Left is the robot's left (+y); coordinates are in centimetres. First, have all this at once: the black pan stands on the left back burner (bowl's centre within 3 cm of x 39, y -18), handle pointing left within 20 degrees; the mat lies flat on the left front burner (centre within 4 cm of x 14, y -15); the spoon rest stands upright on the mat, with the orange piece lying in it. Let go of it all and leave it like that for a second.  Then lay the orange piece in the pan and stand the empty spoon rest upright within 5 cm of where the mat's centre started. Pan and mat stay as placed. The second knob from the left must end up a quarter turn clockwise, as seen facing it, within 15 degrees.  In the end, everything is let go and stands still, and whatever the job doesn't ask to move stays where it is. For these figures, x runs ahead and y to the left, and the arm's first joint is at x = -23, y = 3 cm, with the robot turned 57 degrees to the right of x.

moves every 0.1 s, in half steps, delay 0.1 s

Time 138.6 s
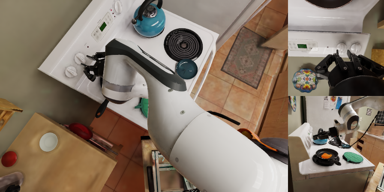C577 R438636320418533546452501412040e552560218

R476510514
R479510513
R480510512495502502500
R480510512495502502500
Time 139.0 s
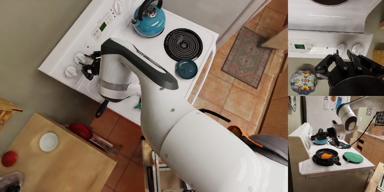C577 R435637322418533546452503412040e549562219

R484508507494502503500
R488508505494502503500
R494506503494502503500
R495504502494502503500
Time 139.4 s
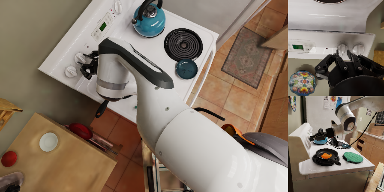C577 R433638323418533546452503412040e547563220

R496504503495502502500
R497504501495502502500
R497504501
R497504501
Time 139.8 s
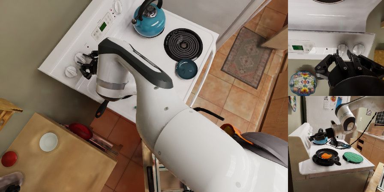C577 R433638323418533546451501413040e547563220

hold
hold
hold
hold
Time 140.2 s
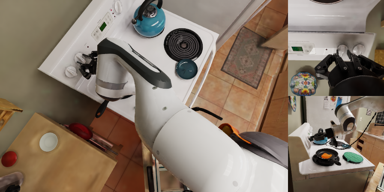C577 R432638323418533546451500413040e546563220

hold
R504500500
R504500500
R504500500
R503500499501500498460
R503500499500500500460
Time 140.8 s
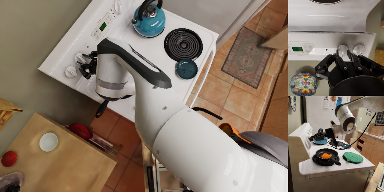C577 R432639323418533546451500413038e546563220

R501500498500498500464
R503500499500498500474
R504500502500500500482
R504500502500500500482
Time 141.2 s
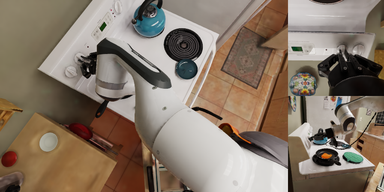C577 R432639323418533546451500413018e546563220

R504500502500500500482
R504500502
R502500501
R502500501
R502500501
R502500501480508512490
R502500501461516522490
R502500501428528540490
R502500501405538553490
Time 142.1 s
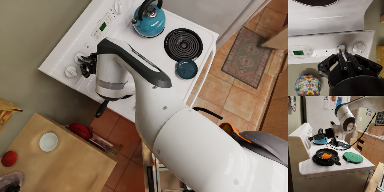C577 R432639323417533546448486416018e547563220

R502500501388546562490
R502500501380548564490
R503500499379550566490
R503500499379550566490
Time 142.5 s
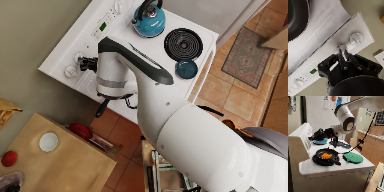C577 R432639323417533545446430452018e548563222

R503500499396544557490
R503498499412536548490
R503498499442524530490
R503498499468514517490
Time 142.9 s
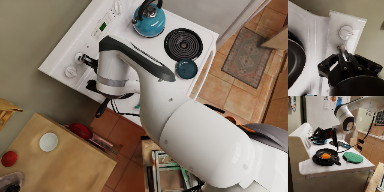C577 R433639323417533545466406505018e549563224

R503498499484508507490
R503498499492506502490
R503498499495504502490
R503498499495504502526
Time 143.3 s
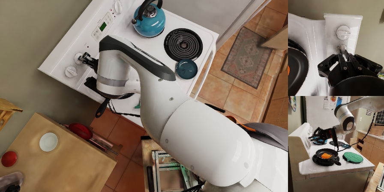C577 R433639323417533545471405514018e549563224

R503498499497504501526
R503498499498502499526
R497496496499500502517
R496496495499500502507
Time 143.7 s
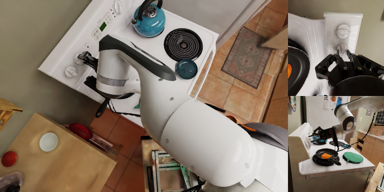C577 R434639324418534546471406516040e549563224

R494498494
R496500495
R497500496
hold
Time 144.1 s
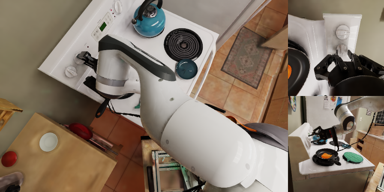C577 R433639323418533546471406517044e549563224

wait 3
R514494492
R530488482
R544484474
R553484470
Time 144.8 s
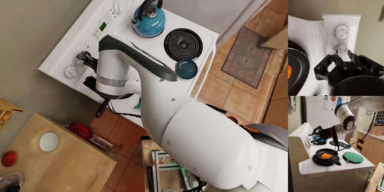C577 R434638323418533546472406517044e550562223

R555484471
R548488474
R542492477
R533498482
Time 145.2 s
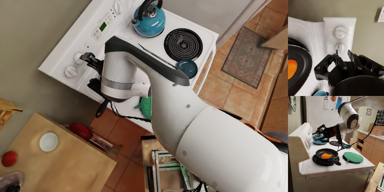C577 R439635320418533547472406518044e555560220

R529500484
R528500486
R530498487
R530496487
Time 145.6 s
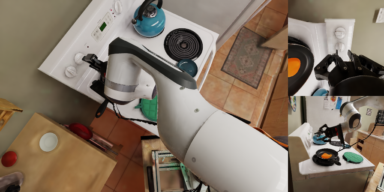C577 R442634318418534547472406518044e557558218

R525496488
R521498491
R515500494
R512502495
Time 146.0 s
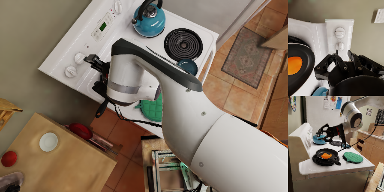C577 R444633317418534547472406518044e559557217

R511504497
R511504497
R510502499
R505498498
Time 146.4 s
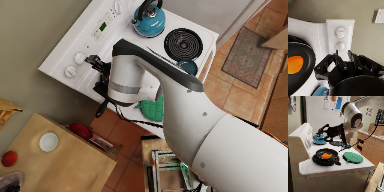C577 R445634316418534547471406518044e560557216

R501496498
hold
hold
hold
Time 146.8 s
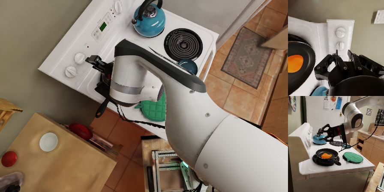C577 R445633316418533546471406517044e560557216

hold
hold
hold
hold
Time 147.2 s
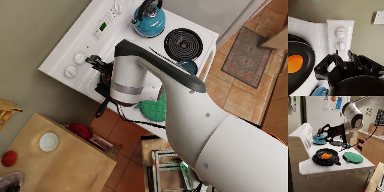C577 R445633316418533546471406516044e560557216

hold
hold
hold
hold
